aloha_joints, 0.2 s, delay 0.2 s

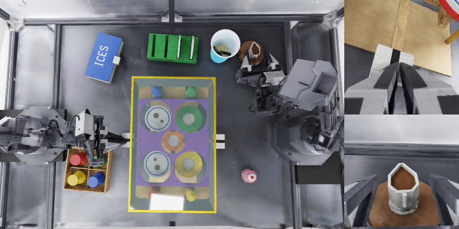R joints -29 37 63 57 -92 8, 293 -297 50, 99 9 -10, 9 -100 0, 55. L joints -5 -17 75 0 -28 -24, -20 155 107, -6 -87 -50, -92 -15 36, 0. Camera -2 -7 865, 9 1 -100, 0 -100 -1
[-0.084, -0.301, 1.311, -0.003, -0.493, -0.417, 0.00, -0.509, 0.648, 1.103, 0.991, -1.597, 0.138, 0.96]

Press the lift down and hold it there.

[-0.086, -0.584, 1.231, -0.012, -0.213, -0.403, 0.00, -0.466, 0.630, 1.125, 1.035, -1.592, 0.145, 0.96]
